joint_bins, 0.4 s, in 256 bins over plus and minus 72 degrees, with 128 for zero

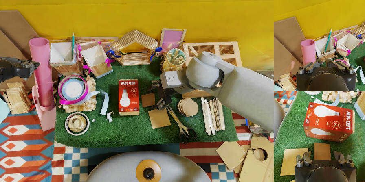R joints 1 57 -64 78 24 -20 -51, 469 -17 9, -8 45 -89, 99 17 0, 67. L joints -77 -33 132 -106 -119 31 -13, 541 333 230, 49 -9 -87, -28 -96 -5, 16. Camera 308 41 776, 25 -1 -97, -3 -100 0

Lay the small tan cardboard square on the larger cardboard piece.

128 128 128 128 128 129 128 42 128 128 128 128 128 128 128 41
